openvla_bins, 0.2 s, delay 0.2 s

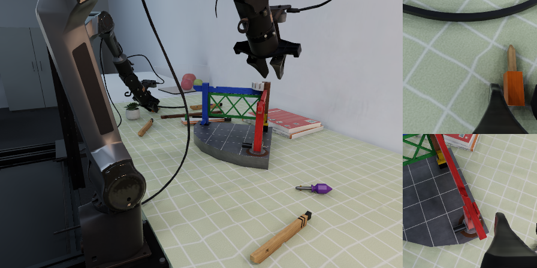R 165 -143 619, 41 53 75, 79 21 -58, 29. L -226 -118 1263, 34 53 78, 85 19 -50, 29. Camera 337, 0 -94 -34

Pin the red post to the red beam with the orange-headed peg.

128 128 128 128 128 128 77 129 127 128 128 127 127 0
